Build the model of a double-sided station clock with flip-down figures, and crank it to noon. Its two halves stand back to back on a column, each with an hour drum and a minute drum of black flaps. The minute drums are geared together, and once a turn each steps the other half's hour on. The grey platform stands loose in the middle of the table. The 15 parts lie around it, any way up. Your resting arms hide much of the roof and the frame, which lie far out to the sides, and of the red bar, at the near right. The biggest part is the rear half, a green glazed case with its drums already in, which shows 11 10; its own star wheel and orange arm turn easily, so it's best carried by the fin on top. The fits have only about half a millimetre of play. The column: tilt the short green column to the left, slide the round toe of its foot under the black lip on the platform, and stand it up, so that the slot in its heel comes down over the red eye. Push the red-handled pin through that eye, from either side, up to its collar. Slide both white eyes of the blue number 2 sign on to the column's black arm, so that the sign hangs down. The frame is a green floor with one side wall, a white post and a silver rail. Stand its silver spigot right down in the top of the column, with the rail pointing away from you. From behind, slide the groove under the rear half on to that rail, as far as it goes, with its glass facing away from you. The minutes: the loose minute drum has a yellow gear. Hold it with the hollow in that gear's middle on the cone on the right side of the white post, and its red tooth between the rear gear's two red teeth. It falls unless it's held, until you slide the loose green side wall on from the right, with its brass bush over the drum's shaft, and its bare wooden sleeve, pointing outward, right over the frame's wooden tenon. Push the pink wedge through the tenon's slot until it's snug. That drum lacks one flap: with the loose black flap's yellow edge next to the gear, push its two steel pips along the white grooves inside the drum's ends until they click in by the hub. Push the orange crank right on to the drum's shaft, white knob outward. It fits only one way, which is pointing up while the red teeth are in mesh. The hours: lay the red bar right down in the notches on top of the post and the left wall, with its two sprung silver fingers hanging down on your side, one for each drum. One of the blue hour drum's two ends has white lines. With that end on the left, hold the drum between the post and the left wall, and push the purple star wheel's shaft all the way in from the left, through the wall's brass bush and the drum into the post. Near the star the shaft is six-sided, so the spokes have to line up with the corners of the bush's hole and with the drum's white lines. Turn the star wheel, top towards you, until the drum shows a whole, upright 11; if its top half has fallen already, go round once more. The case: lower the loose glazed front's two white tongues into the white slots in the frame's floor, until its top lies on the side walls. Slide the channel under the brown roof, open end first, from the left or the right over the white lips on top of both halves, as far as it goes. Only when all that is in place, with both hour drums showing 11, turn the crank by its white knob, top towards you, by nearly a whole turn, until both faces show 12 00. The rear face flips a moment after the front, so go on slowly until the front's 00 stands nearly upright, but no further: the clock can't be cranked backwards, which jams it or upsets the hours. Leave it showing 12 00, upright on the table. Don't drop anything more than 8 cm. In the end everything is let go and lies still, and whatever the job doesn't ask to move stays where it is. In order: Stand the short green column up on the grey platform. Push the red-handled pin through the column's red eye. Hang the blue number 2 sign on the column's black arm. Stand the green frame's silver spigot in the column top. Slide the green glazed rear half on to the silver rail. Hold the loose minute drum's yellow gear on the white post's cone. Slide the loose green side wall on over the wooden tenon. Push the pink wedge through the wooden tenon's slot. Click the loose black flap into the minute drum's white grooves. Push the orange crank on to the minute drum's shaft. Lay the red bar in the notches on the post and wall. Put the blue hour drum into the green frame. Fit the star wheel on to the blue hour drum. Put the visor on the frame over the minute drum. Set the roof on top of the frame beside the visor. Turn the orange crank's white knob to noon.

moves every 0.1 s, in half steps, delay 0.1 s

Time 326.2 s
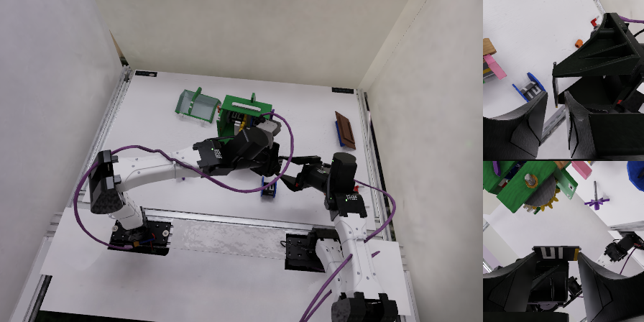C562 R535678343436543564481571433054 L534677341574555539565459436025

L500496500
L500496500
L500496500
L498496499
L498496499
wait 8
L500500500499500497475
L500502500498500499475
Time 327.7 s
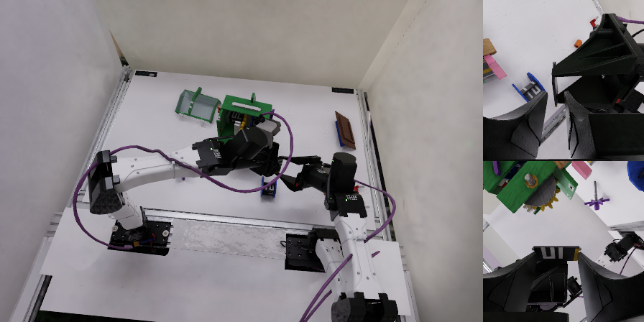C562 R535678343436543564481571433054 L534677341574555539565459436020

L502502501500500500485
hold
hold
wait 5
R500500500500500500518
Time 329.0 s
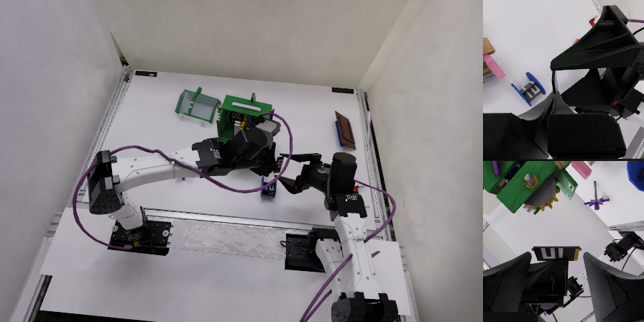C562 R535678343436543564481571433070 L534677341574555539564458436002

R528482474
R538474460
R535460449503494499500
R513458453507486498500
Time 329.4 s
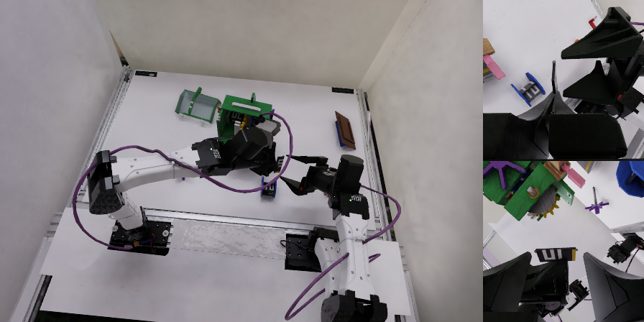C562 R541678342440546566476568431070 L534676341574554539564458436002

R495468460507484498500
R480472478511474487500 L487518500511504510498
R479466493517468476500 L477532498522506521499
R480452508525464466500 L473538499533508531498
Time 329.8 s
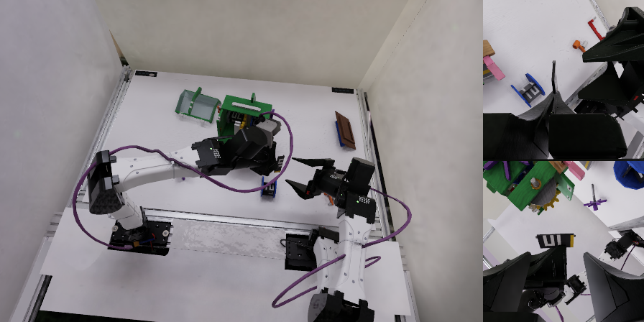C562 R543675338439546564480570431070 L534676341575554539564459435002

R486452514527464461500 L470542500541508538498
R490458516528466457500 L463540502544508543498
R492462516528466453500 L459538507545508546498
R492464516528466451500 L455534512545506546499
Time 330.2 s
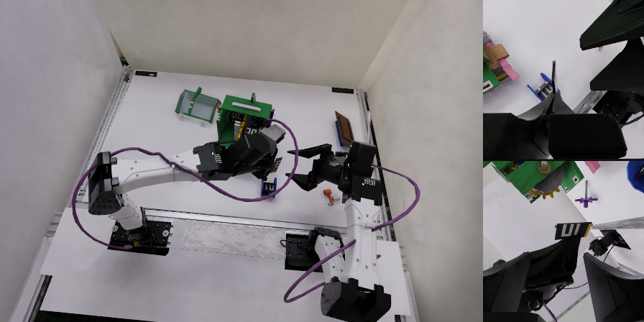C562 R541668341435549558503578437070 L531678341570556545564479426002

R495466515528466451500 L452530515547506547499
R495468515528468451500 L452524515548506545499
R493470514526468452500 L453522513547506547499
R486468514528468453500 L452522515547506547499
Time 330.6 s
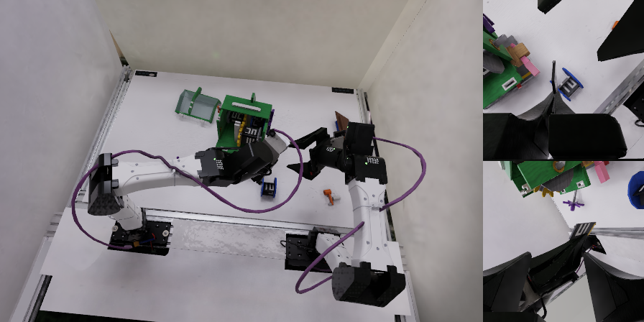C562 R539664345437557553528580448070 L527680342562557554562506422002

R486466516528468453500 L452524515546506549499
R483468517528468451500 L455522513548506549498
R480466520527468450500 L457524512547504551499
R475466521527470450500 L460526511547504553499
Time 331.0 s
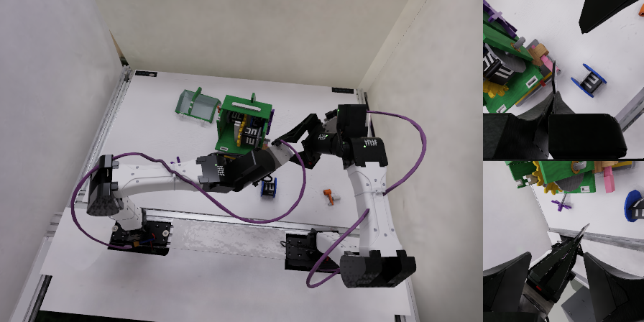C562 R535659348440563549552577464070 L523679344555555563556532424002

R475468521527470450500 L462526512544504554499
R477470522526472452500 L460520516544504554498
R477468523528472453500 L460512517544504554499
R479468524528472453500 L457506519544502554499
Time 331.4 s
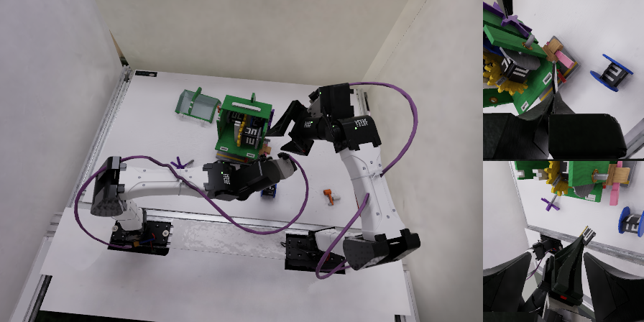C562 R528654352446569547571568482070 L521681345547552571544556430002

R477466523528472451500 L455504520544502554499
R479466524527472450500 L452504521544502556499
R479466524527472450500 L448502522544502556498
R495480515520480463500 L448504522544502556499
